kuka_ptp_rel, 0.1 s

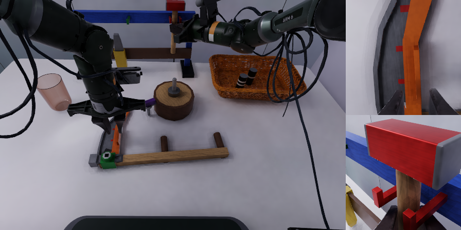R joints 13 135 -93 -61 -42 45, 571 -37 178, 64 74 -20, 76 -65 -2, 16. L joints -33 109 -62 1 48 -43, 265 115 60, -3 0 -100, 12 -99 0, 21. Camera -19 -18 439, 65 -3 -76, 0 -100 3

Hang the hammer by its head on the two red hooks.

R: PTP_REL {A1 -0.02, A2 0.31, A3 -0.03, A4 0.29, A5 -0.17, A6 -0.40}
R: GRIP(0.0)
L: GRIP(21.8)
